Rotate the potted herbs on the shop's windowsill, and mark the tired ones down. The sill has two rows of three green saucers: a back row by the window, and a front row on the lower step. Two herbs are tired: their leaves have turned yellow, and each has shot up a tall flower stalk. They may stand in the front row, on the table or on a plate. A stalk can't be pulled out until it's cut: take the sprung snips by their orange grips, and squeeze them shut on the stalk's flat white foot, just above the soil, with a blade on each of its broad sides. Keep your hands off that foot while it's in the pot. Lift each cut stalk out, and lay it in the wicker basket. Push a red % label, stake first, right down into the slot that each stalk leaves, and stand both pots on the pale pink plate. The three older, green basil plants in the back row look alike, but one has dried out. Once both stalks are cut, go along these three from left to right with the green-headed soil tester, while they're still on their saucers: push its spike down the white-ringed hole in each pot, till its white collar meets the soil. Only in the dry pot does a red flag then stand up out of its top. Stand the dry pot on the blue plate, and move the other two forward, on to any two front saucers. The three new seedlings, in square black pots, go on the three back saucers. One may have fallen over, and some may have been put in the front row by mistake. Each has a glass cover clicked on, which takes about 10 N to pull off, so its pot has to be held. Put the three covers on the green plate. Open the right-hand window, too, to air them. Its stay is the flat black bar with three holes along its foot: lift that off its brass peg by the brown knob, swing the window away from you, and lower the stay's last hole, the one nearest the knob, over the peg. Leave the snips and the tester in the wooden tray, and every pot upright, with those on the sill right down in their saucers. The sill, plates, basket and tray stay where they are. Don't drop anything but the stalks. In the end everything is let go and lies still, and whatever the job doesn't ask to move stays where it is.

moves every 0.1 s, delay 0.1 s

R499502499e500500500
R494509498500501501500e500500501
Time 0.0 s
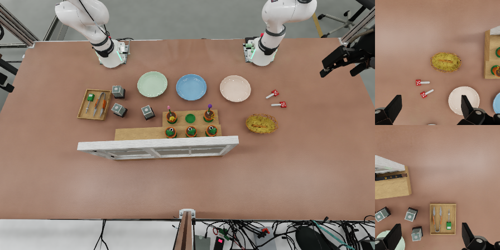C570 R352606316498600498400498506088e359567432 L611609328502600500400502498088e621564444

R488519496499503503500e499499503
R479532493499505505500e499498506
R470545493498507507500e498498509
R463557496498509509500e498497512
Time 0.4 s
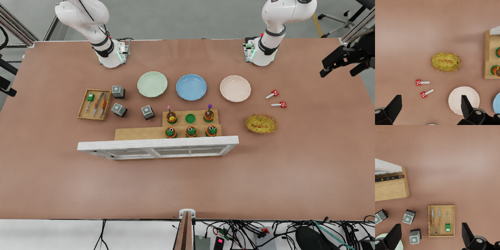C570 R349611314496600498400496507088e359567432 L611609328502600500400502498088e621564444

R459566501498509510500e497496516
R457574508497509510500e496495520
R458580516496508510500e494494524
R462584526496506510500e493493528
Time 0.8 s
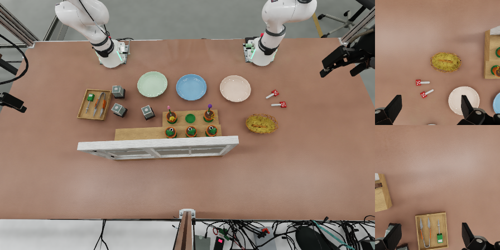C570 R337632311487599498402488515088e358567433 L611609328502600500400502498088e621564444

R470588535496504509500e492493531
R481590544496502507500e490493533
R492592551495500504500e487494534
R503591558495498501500e485494534
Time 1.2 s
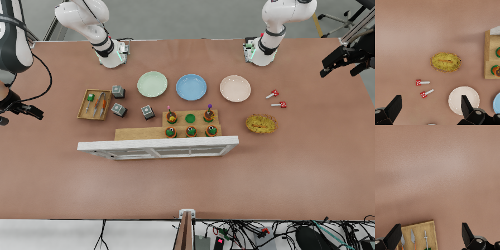C570 R326661318478597496404479519088e357566436 L611609328502600500400502498088e621564444

R515589564495497498500e483495534
R527583569495496495500e482496533
R538576572495495492500e481497532
R546567573495495490500e480497531
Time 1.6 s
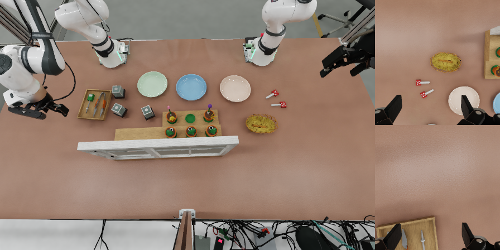C570 R328691334478597494404479516088e354565440 L611609328502600500400502498088e621564444

R552557572495495488500e479498530
R554546568495495487500e479499529
R554535562495496487500e480499527
R549524553496497488500e481500525
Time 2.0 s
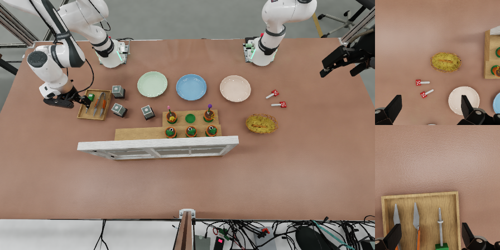C570 R340712355487599491401488511088e351565443 L611609328502600500400502498088e621564444

R542514542496498489500e482500523
R531505528497499491500e484500521
R520498514497500494500e487500518
R513494505497501496500
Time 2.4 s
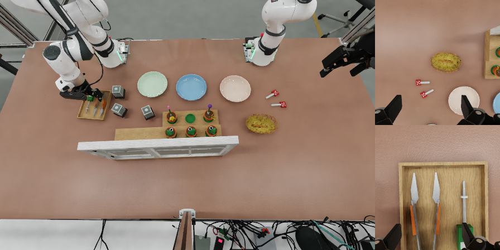C570 R350719368496599490400497508088e349565445 L611609328502600500400502498088e621564444

R509493501497501497500
R508493501497501497500
R507493501497501497500
R507494501497501497500
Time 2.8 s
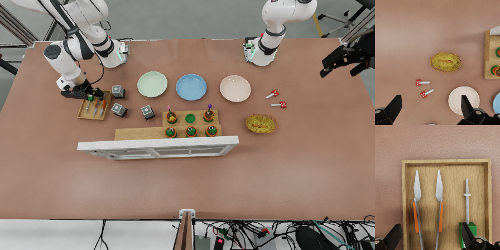C570 R351719368497599489400498508088e349565446 L611609328502600500400502498088e621564444

R507494502498501497500
R506495502
R503497501
hold
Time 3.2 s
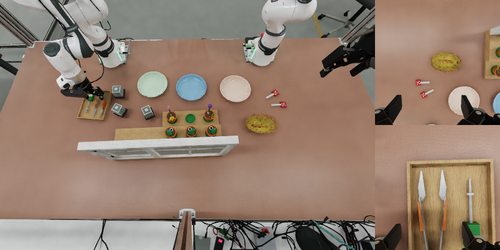C570 R353717368499599487400500509088e347565449 L611609328502600500400502498088e621564444

hold
R498502500
R498502500
R498502500
R497502500
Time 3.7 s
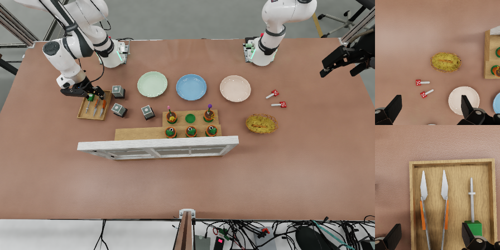C570 R354717369500599487400501509088e346565450 L611609328502600500400502498088e621564444

R497501499
R497501499
R497501498
R498501498
R498501498
R498501498
R498501498
R498501498
R498501499
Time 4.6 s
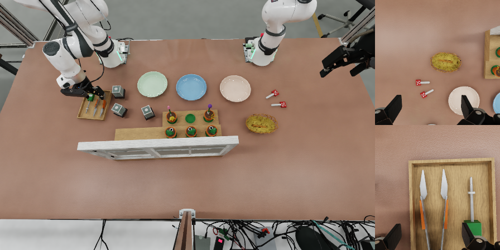C570 R354717369500599487400501509088e346565450 L611609328502600500400502498088e621564444

R498501499
hold
hold
hold
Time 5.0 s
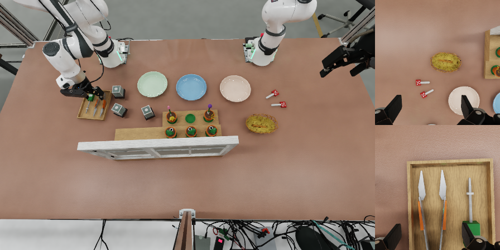C570 R353717369499599487400500509088e346565450 L611609328502600500400502498088e621564444

hold
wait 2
R502503500500500500491
R502506500500500500491
R501509500500500500492
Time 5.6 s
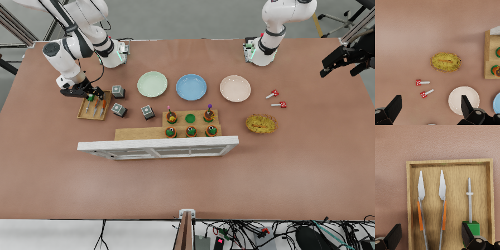C570 R353717369499599488400500509084e347565449 L611609328502600500400502498088e621564444

R501511499
R500512499499500500491
R499512498499501499491
R499512498499501499491
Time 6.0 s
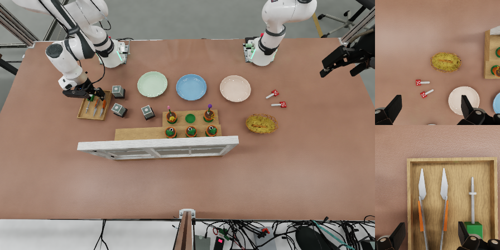C570 R354720369498599488400499508075e349565445 L611609328502600500400502498088e621564444

R498512499
R498511499499499499494
R497511499499499499494
R497509500499499500495
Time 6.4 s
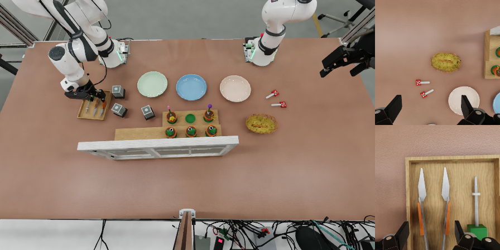C570 R354723369499599488400500508067e352565440 L611609328502600500400502498088e621564444

R497506501
R496504501
R495501500
R496500500
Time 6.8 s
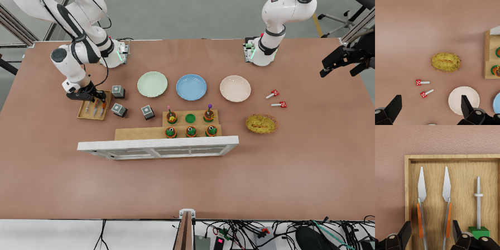C570 R354725369498599489400499507064e355566437 L611609328502600500400502498088e621564444

R496503499
R497506500
R500509502
R501511503
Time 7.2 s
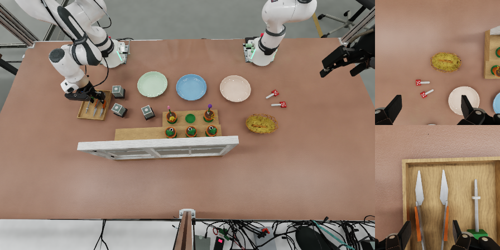C570 R353725367499599487400500508064e357566435 L611609328502600500400502498088e621564444

R499513503
R497512502
R494512500e522509477
R493512497e517509476
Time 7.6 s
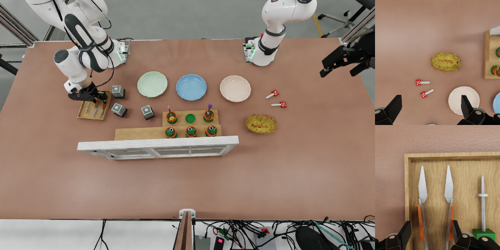C570 R355728369499599487400500508064e364567431 L611609328502600500400502498088e621564444

R495510495
R497508494
R497507495
R498504496
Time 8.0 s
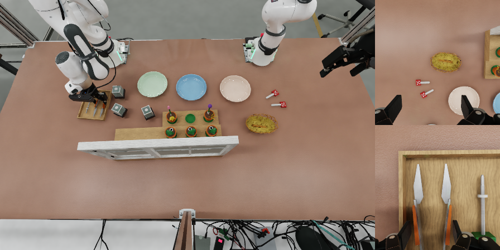C570 R354730369498599487400499507064e368569427 L611609328502600500400502498088e621564444

R499502497
R499501497
R499500498
R499500498
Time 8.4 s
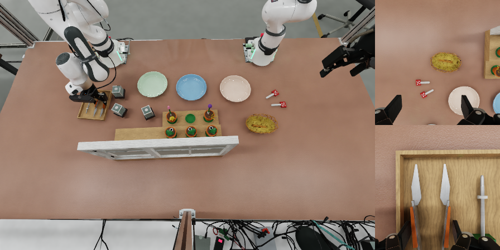C570 R353731368498599488400499507064e369570425 L611609328502600500400502498088e621564444

R499500498
R499500498
hold
hold
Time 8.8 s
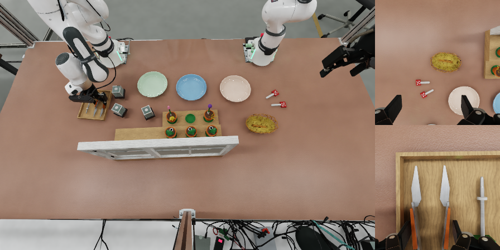C570 R353731368499599487400500507064e369570425 L611609328502600500400502498088e621564444

hold
hold
R501500500500500499484
R501500500500500499484
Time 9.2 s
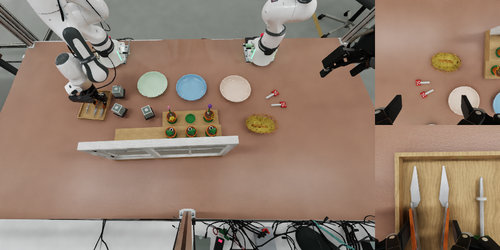C570 R353731368499599487400500507064e369570425 L611609328502600500400502498088e621564444

R501500500500500499485
hold
hold
hold
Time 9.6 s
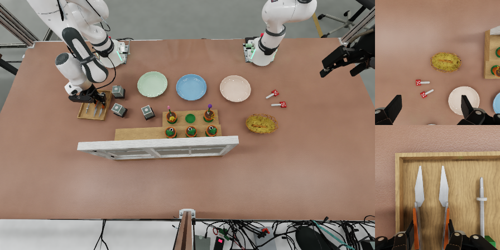C570 R353731368499599487400500507049e369570425 L611609328502600500400502498088e621564444

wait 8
R500491500
R499485499
R501481501
R508463506499500499500
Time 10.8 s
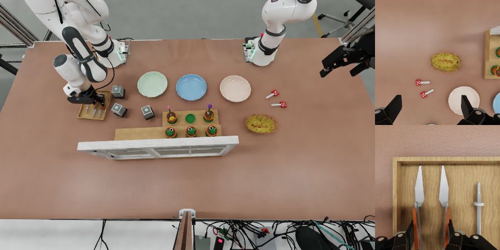C570 R351731366498599488400499506049e367569425 L611609328502600500400502498088e621564444

R517446511
R524437511498498497500e451480607
R521427509496497498500e457484617
R527422508495496500500e466489620
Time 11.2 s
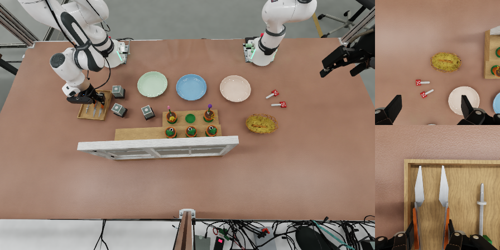C570 R355725366500600492400500504049e360566435 L611609328502600500400502498088e621564444

R538425509494495500500
R549442510494494500500
R552460511495494500500
R552473510497495501500
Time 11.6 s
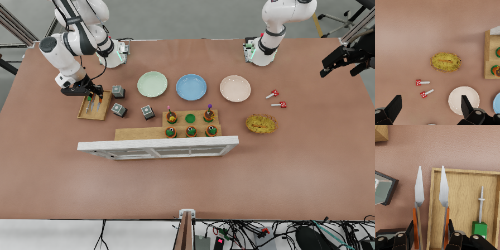C570 R364705366501599490400501499049e353564460 L611609328502600500400502498088e621564444

R541483509498497501500
R542486507498497500500
R544485504498497500500
R550483502498497499500
